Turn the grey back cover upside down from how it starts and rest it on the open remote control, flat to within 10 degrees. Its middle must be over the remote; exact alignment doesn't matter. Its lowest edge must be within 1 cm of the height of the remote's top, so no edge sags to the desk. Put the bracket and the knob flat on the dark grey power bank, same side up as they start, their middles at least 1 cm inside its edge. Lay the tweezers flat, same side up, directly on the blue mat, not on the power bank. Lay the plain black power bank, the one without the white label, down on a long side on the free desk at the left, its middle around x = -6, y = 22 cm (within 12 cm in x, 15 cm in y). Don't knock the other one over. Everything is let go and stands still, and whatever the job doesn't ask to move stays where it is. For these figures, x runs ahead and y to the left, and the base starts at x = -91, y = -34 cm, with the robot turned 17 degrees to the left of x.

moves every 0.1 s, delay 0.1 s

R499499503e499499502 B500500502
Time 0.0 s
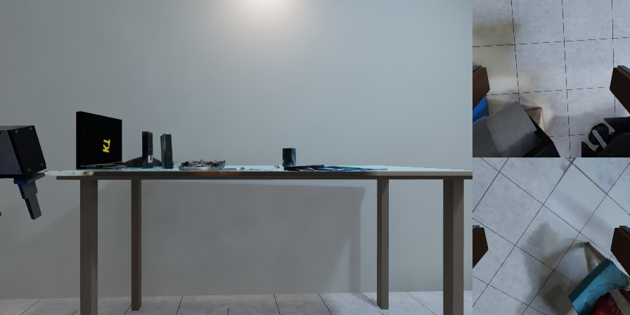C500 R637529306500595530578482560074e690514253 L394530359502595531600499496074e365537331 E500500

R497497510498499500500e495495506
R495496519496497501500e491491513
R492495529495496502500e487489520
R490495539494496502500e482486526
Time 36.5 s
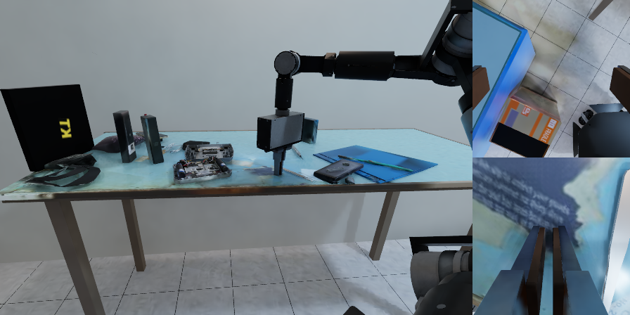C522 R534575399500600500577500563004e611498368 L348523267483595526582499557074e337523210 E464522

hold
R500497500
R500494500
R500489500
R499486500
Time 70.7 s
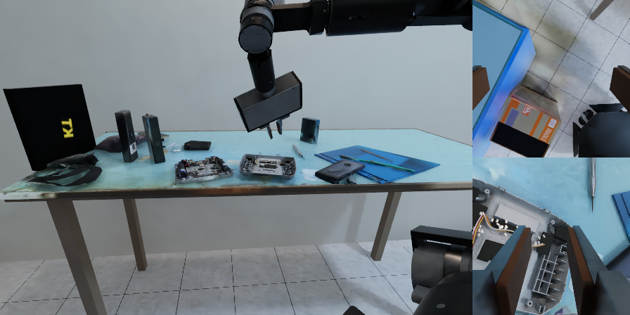C522 R530545400525572564591460510021e592478339 L348523267483595526582499557074e337523210 E464522

R500499498501499499500
R499499497
R499499497500500499500
R500500498500500498500
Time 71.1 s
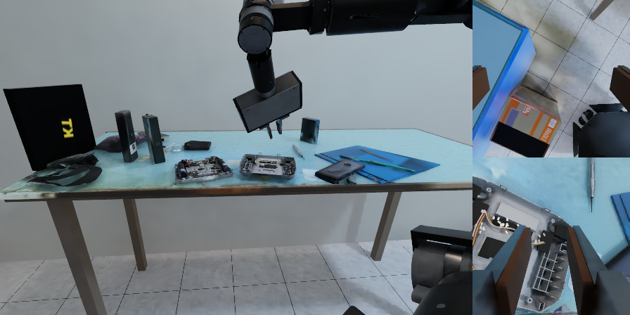C522 R530544399526572565590458510021e592477338 L348523267483595526582499557074e337523210 E464522

R499500498
R499499498501499499500
hold
hold
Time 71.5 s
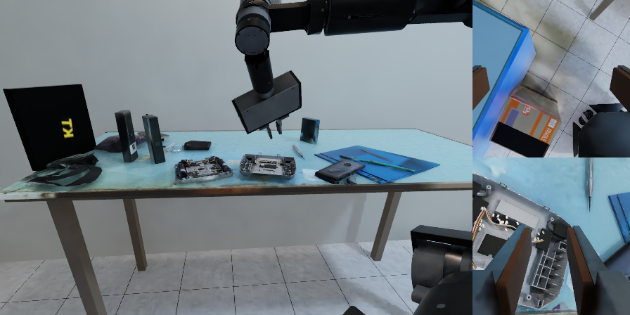C522 R530544399527571566589457510021e590477337 L348523267483595526582499557074e337523210 E464522

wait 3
R499508494500498492500e486501501
R496525480503493473500e452505503
R489538466507487455500e416514504
R480538457511482446500e396528501
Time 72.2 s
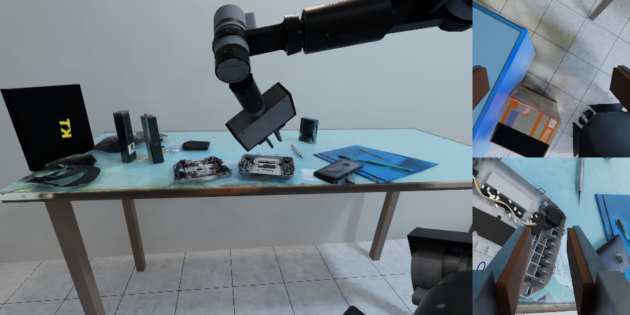C522 R529551392541557571572432514021e576480338 L348523267483595526583499556074e337523210 E464522

R472532452513477448500e396539496
R469526456511477459500e417541491
R477518470507485476500e448530492
R491507488502494492500e481512497
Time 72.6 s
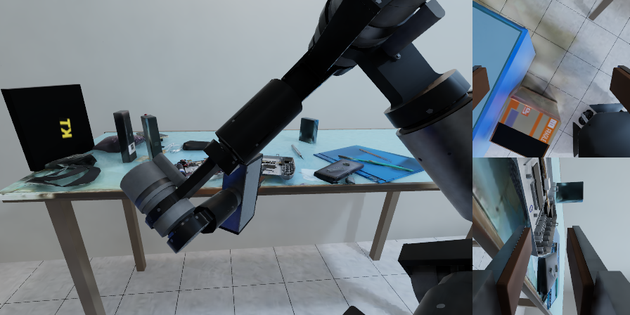C522 R518562374540511591508401509021e539493336 L348523267483595526582499557074e337523210 E464522

R498502498
hold
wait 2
R503502505
R505504510
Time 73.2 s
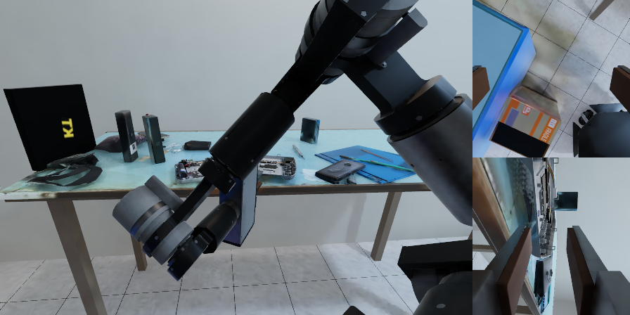C522 R517564372538509592503400508021e535496336 L348523267483595526582499557074e337523210 E464522

R506504512501501500500e502510523
R506504512e502513527
R504507509
R504505509
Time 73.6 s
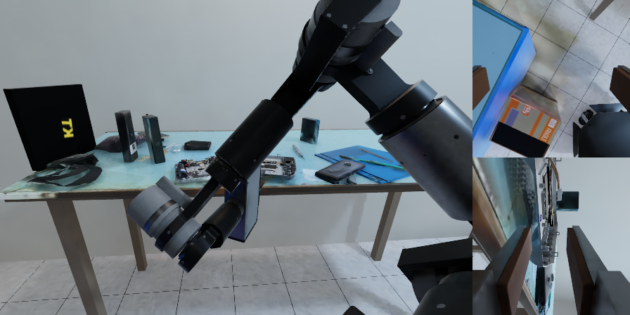C522 R519566377538508592503400508021e536499343 L348523267483595526582499557074e337523210 E464522

R505504511
R506504512500501500500e505510521
R506505512e505512523
R505506509
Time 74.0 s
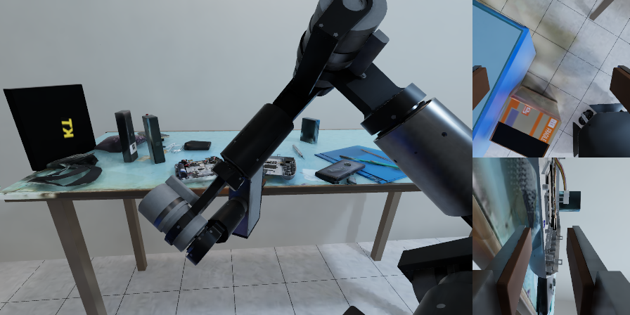C522 R522567382539508592503400507021e538501349 L348523267483595526582499557074e337523210 E464522

R505502510
R505501512
R506501512e508505514
R504501508e505506513
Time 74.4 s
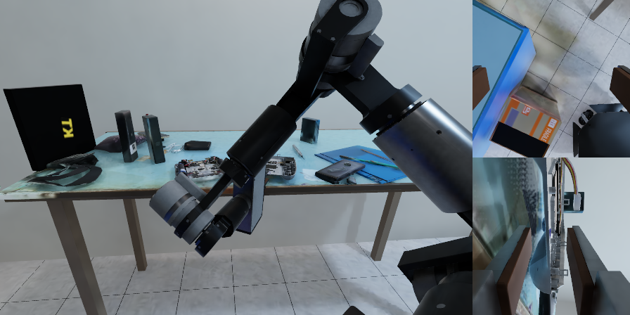C522 R524568387539508592503400508021e540503353 L348523267483595526582499557074e337523210 E464522

R503502506
R503501507
R503500506
R502500504
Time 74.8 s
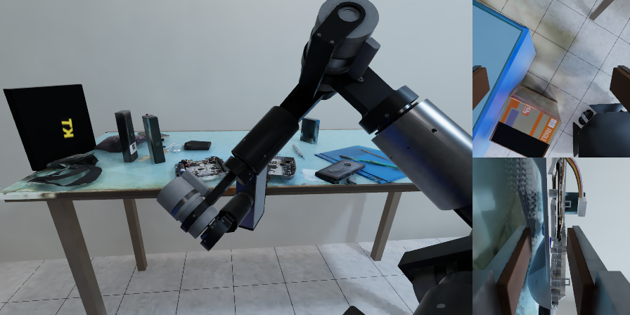C522 R525569390539508592503400508021e542504357 L348523267483595526582499557074e337523210 E464522

R501500502500501500480
R501500500500501500480
hold
hold
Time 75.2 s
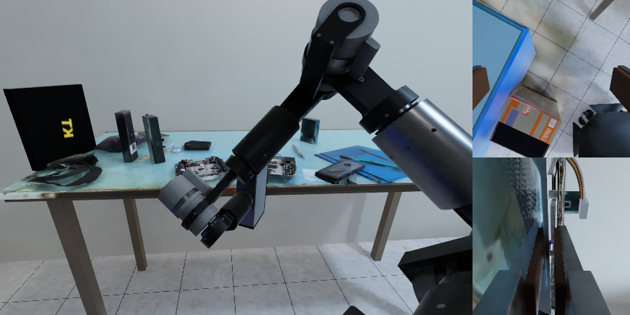C522 R525569391540508591503400508005e543504357 L348523267483595526582499557074e337523210 E464522

hold
R500497500
R500494500
R500490500
R500487500
R500486500
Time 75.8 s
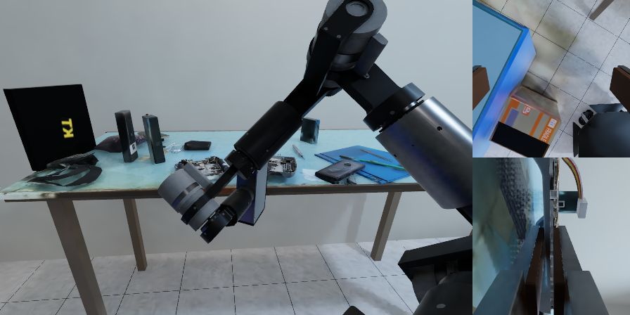C522 R525566390540508591503400508005e545502356 L348523267483595526582499557074e337523210 E464522

R500486500
R500486500
R500490500
R500496500
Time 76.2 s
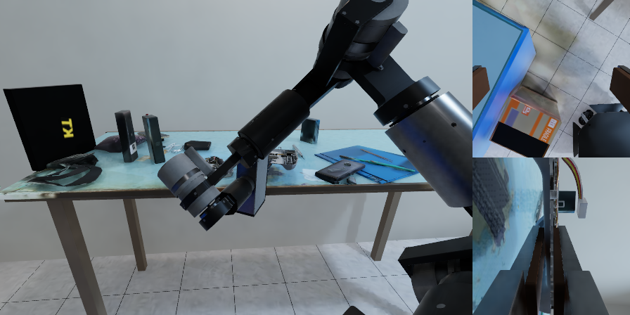C522 R525560390540508591503400508005e548498354 L348523267483595526582499557074e337523210 E464522

hold
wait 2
R489486502500493501496e510488491
R465454503503479501496e532465469
R450426496507470499496e546453453
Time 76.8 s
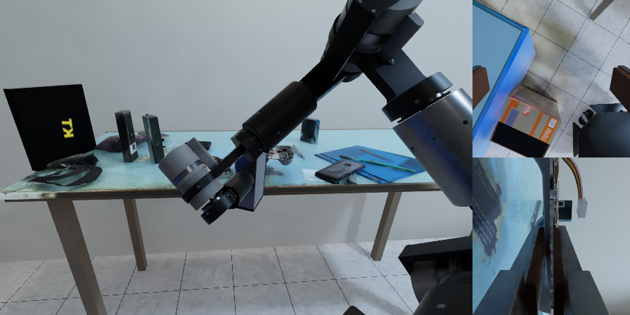C522 R520554391530508595503400508005e552494351 L348523267483595526582499557074e337523210 E464522

R462434489509476498496e540465460
R487469492505491499496e517486482
R499494498
hold
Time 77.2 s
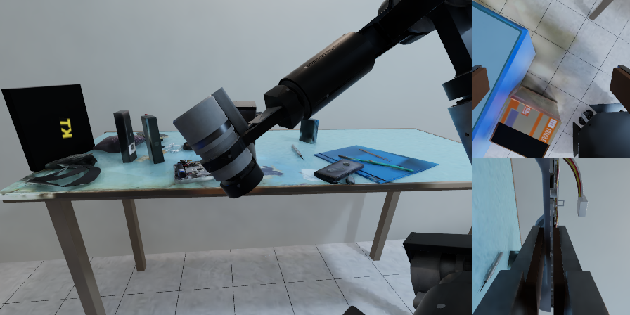C522 R508535389504500600500400500005e565482338 L348523267483595526582499557074e337523210 E464522

hold
hold
R500500500499500478496
R500500500498500456496
R500499500498500452496
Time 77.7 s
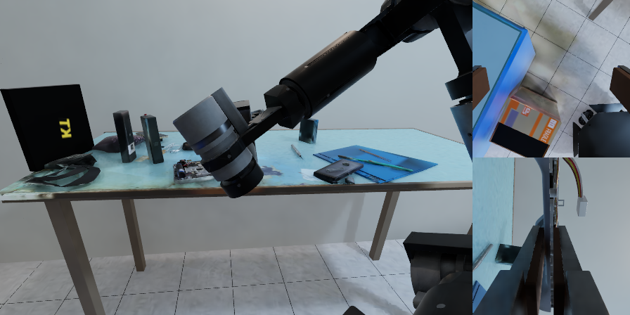C522 R508535389504500600474403501005e565481336 L348523267483595526582499557074e337523210 E464522

R500499500498500451496
R501499500498500451496
R500499500498500452496
R500499500498500452496
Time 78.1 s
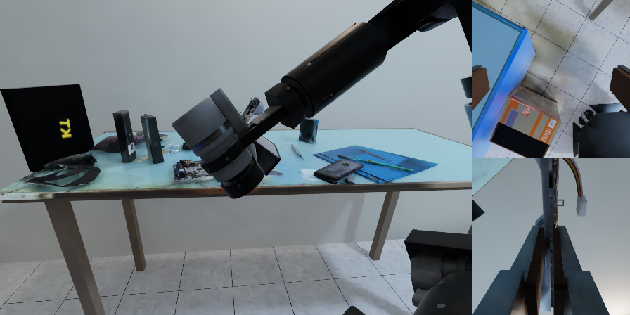C522 R508535389504500600413450503005e565479330 L348523267483595526582499557074e337523210 E464522

R500499500498500451496
R501499500498500452496
R501500500498500452496
R500499500498500451496
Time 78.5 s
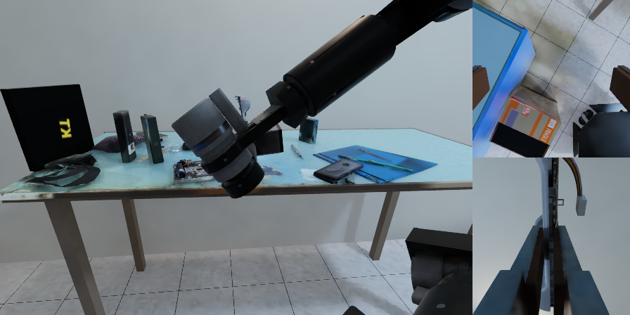C522 R508535389503500600403526503005e565477324 L348523267483595526582499557074e337523210 E464522

R500499500498501452496
R500499500498501452496e499500499
R500499499498500451496e501500501
R500501500497500452496
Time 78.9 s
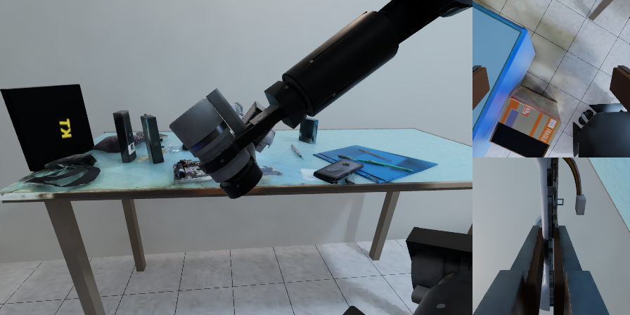C522 R508535389504500600450587502005e565476321 L348523267483595526582499557074e337523210 E464522

R500500500497500452496
R500499500499500474496
R501499500500500497496
hold
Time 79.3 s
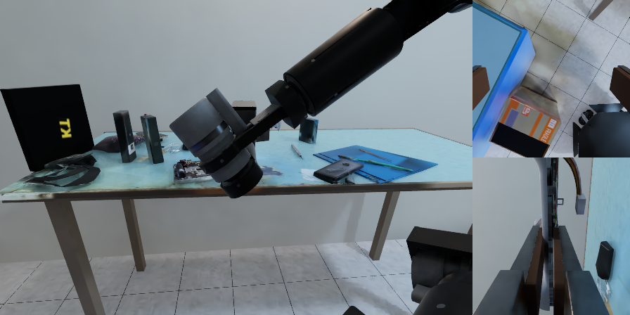C522 R508535389504500600500600500005e564476319 L348523267483595526582499557074e337523210 E464522

hold
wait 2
R482512501501495500496e484505503
R443542499502483499496e453518508
R419570490500475499496e433530510
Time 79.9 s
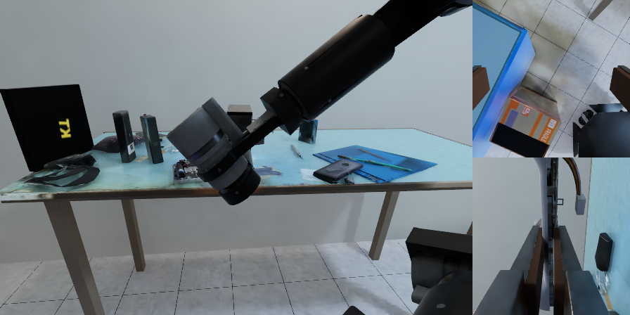C522 R500540389496499600499600501005e560478319 L348523267483595526582499557074e337523210 E464522

R437562486498480499496e446528507
R476528493499492499496e478513503
R497505499
hold
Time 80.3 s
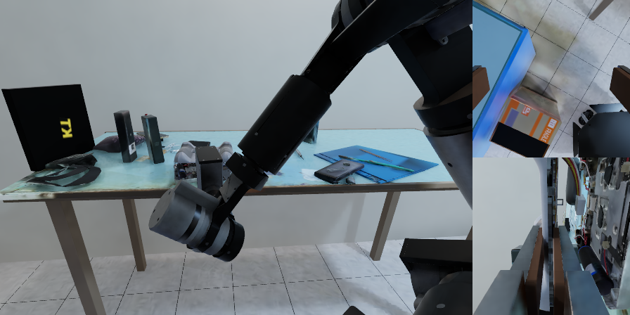C522 R480558385474500596500600500005e542486322 L348523267483595526582499557074e337523210 E464522

hold
hold
R498505500
R496511499
R496511499e493512526
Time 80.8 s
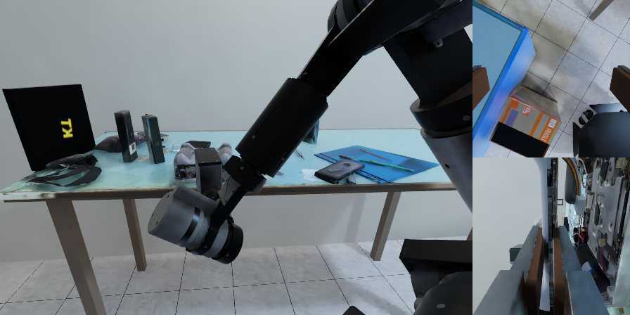C522 R479560385474500597500600500005e541488323 L348523267483595526582499557074e337523210 E464522

R498509500e497513534
R500511500
R500507500
R499505500e499509520
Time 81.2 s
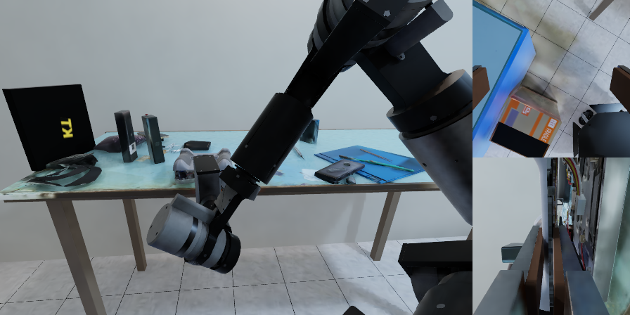C522 R479564385474500597500600500005e538492331 L348523267483595526582499557074e337523210 E464522

R500503500500500499514e501508520
R500503500499499499511
hold
hold
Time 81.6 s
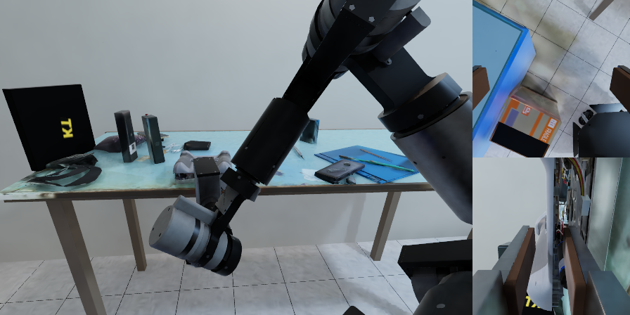C522 R479565385473500596501600500016e537494336 L348523267483595526582499557074e337523210 E464522

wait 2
R501500495
R503500490
R503500490e498506510
R502500491e499508515
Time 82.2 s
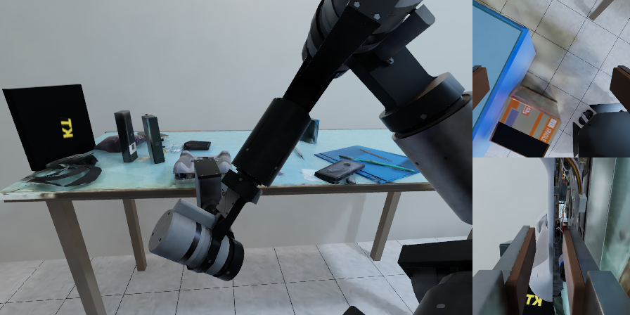C522 R479564382473500596500600500016e537494335 L348523267483595526582499557074e337523210 E464522

R501502492
R501501493
R501495495500500500540
R501488496500500500540e508500511
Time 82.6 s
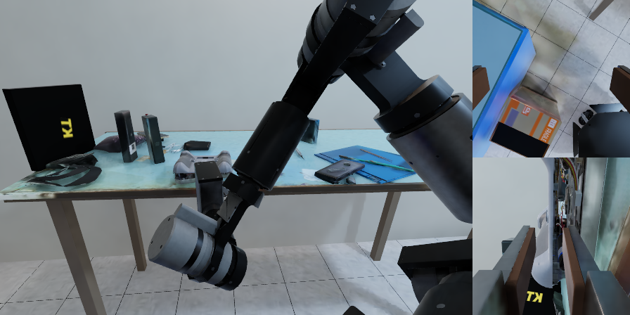C522 R480564379473500596500600500027e537496338 L348523267483595526582499557074e337523210 E464522

R501486497500500500536e510500513
R501489497499500500519
R501488497500500500505
R500493499
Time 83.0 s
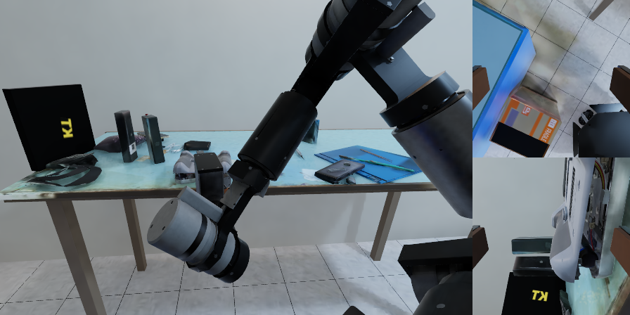C522 R481559377473500596501600500074e541494340 L348523267483595526582499557074e337523210 E464522

hold
hold
hold
R500500499500500501500e500500500
R498500499499500503500e499501501
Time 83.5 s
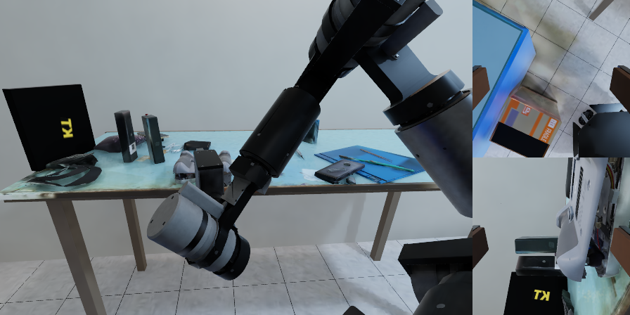C522 R481558377473500596500600500074e542494340 L348523267483595526582499557074e337523210 E464522

R495500499497500505500e500501502
R493499498496500508500e500502503
R491499497495500512500e499503504
R489499496493500514500e499503505
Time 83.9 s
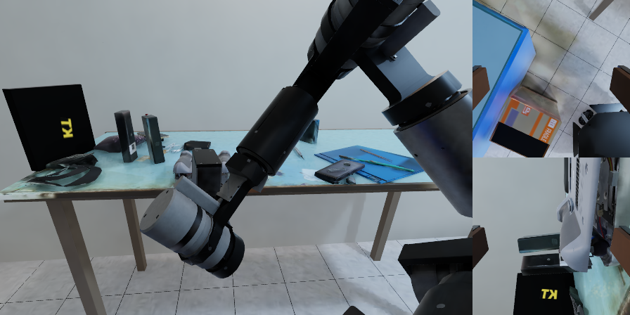C522 R478557376473502596490599495074e541494341 L348523267483595526582499557074e337523210 E464522

R487498496492500516500e499503506
R485498496492500518500e498504506
R484497496490501520500e498505507
R483496495489501522500e499505508
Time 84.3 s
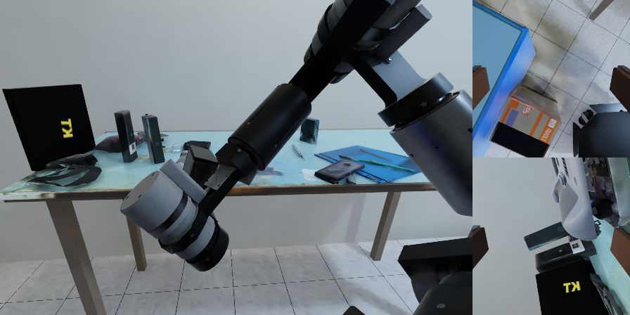C522 R472556374472507596464592483074e541496344 L348523267483595526582499557074e337523210 E464522

R482495495489502524500e498506508
R482494496487502525500e498507509
R481493497486503526500e500506510
R481492498486504528500e498507509
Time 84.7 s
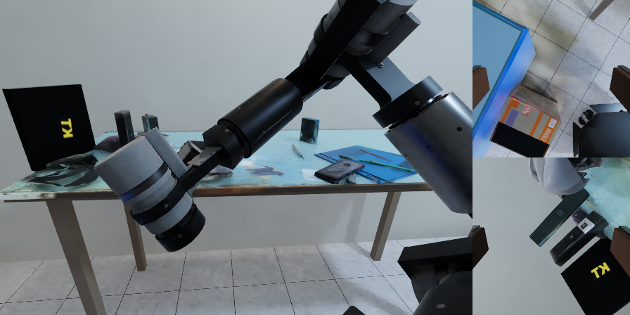C522 R464554372471515594433567468074e540498347 L348523267483595526582499557074e337523210 E464522

R481491498485505529500e498508510
R482490499484506530500e499508510
R482489501484506530500e499508510
R483488502483507531500e499509511
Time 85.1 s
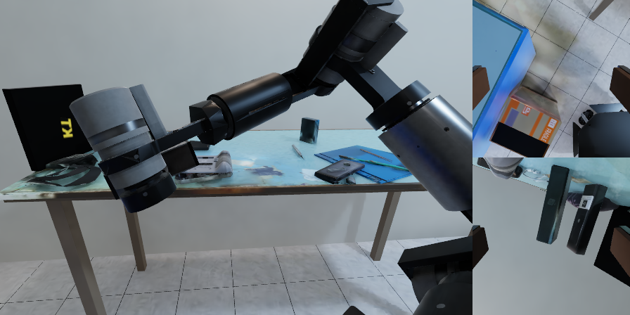C522 R455549372469524592409521464074e540502351 L348523267483595526582499557074e337523210 E464522

R484488503482509532500e498509511
R485487506482510531500e498509510
R486487508482511531500e499509510
R487487509481512531500e499510510
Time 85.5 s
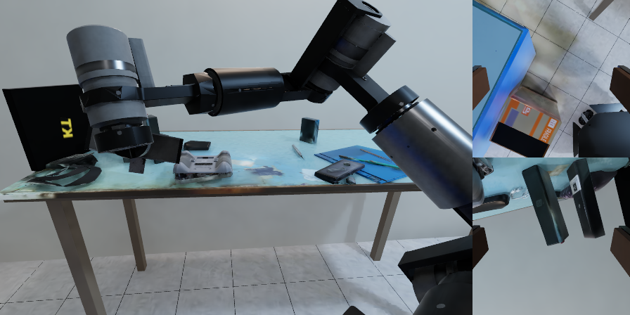C522 R448544374468534588408466479074e539506356 L348523267483595526582499557074e337523210 E464522

R488487510481513531500e499510510
R490488513481514530500e499510510
R491489515481514530500e500510511
R493489516481515529500e500509510
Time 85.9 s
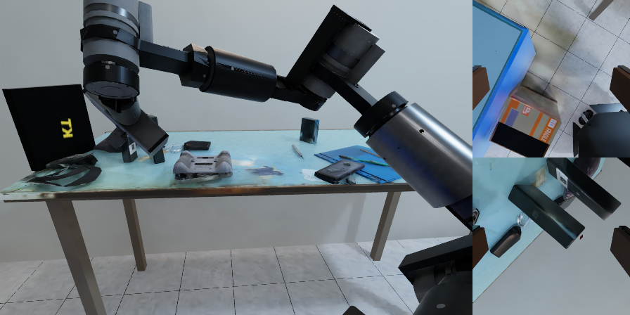C522 R443538379467544583434426513074e539510360 L348523267483595526582499557074e337523210 E464522

R494490517481516528500e500509509
R495492518481517527500e500510509
R497493519481517526500e500510509
R498494520481517525500e501509509
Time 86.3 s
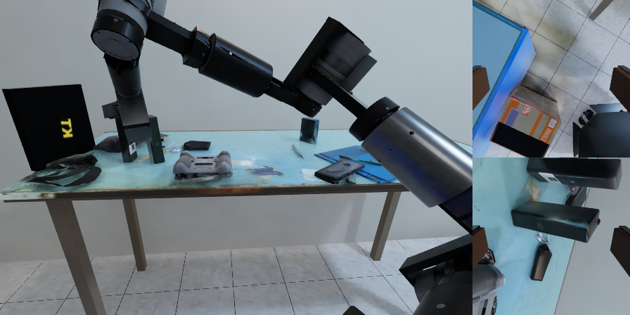C522 R440533386466554577479416549074e539514364 L348523267483595526582499557074e337523210 E464522

R499496521482517523500e501509508
R500497521483517522500e500509508
R501499520483517521500e501508507
R501500520484517519500e500508506
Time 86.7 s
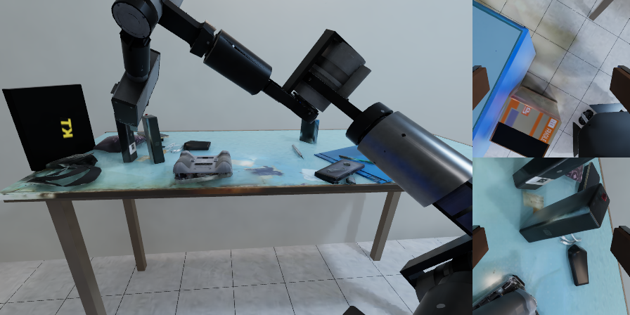C522 R440531396464562570523433571074e539518368 L348523267483595526582499557074e337523210 E464522

R502500519485516517500e500508506
R502502518485515516500e501507506
R502503518486515515500e501506505
R503503516488514513500e501506505
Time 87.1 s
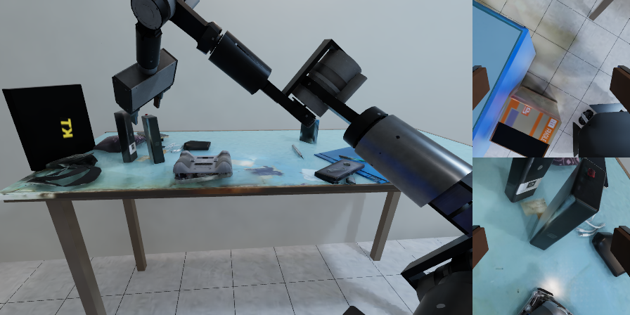C522 R440531404464568563556462573074e539521371 L348523267483595526582499557074e337523210 E464522

R503503514489512511500e500506505
R503504513490511510500e500505504
R503504511491510509500e501504503
R502503509492508507500e500503502
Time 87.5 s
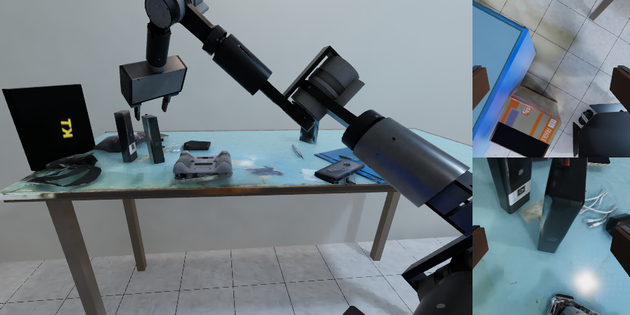C522 R441533410463572559574485566074e540523373 L348523267483595526582499557074e337523210 E464522

R501503507494507505500e499503501
R501502505496505503500e499502501
R501501502498502502500e501501501
Re501501501
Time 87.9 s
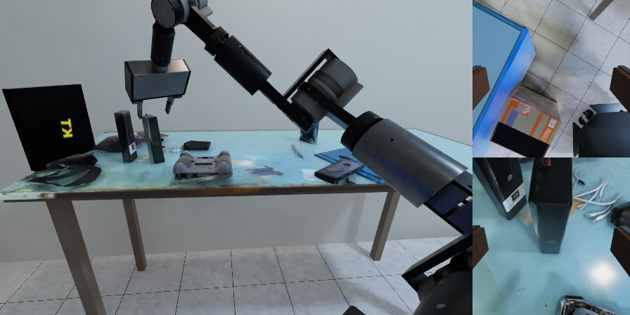C522 R442533413463574556580495560074e540524373 L348523267483595526582499557074e337523210 E464522

hold
hold
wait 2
R497505503500501500500
R495509506500502500500
